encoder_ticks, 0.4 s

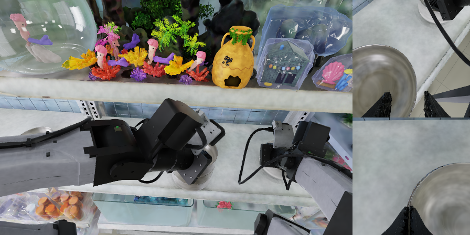R joints -31 56 20 -9 -17 -17, 257 -330 76, 72 -10 -69, -13 -99 1, 4. L joints -65 69 50 -22 -5 -6, 168 -90 185, 40 -64 -66, -84 -54 1, 34. Camera -83 -4 555, 73 -5 -68, -5 -100 2
1698,2689,2277,1940,1857,1854,4,1313,2837,2616,1803,1988,1982,34

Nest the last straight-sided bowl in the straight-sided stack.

1655,2669,2318,1844,1785,1787,0,1356,2700,2537,1747,1911,1939,34
